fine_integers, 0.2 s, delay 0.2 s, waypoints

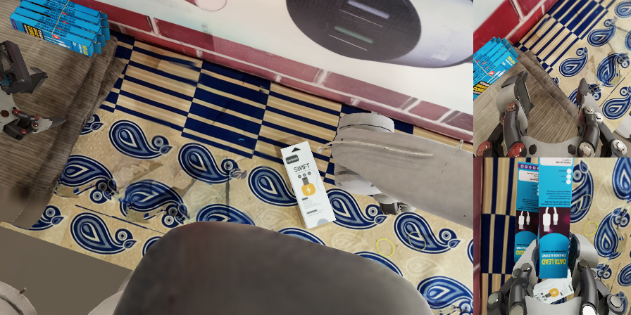R 354 -229 104, 2 -51 -86, -98 -18 8, 42. L 309 389 193, 51 -54 -66, -73 -68 0, 64. Camera 183 25 1013, 16 5 -99, 30 -95 0
35405,-22865,10351,20952,-17061,4851,4221,30918,38947,19281,23874,-10387,10733,6428

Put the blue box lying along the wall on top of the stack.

39672,-21999,8697,19942,-17998,4454,3480,30910,38966,19258,23907,-10395,10699,6586
